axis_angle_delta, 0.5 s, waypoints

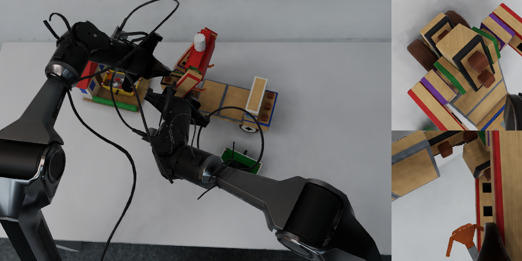R 409 74 170, 89 0 -45, 24 85 46, 31. L 470 113 163, 22 -61 -76, 57 -56 61, 0. Camera 1 -6 849, 41 6 -91, 1 -100 -6

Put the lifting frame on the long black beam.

right position: 0.0 0.2 -0.1; rotation: 0.38 0.78 -0.50 0.7; gripper: 0.0
left position: 0.0 -0.1 0.0; rotation: 0.34 -0.56 -0.75 0.1
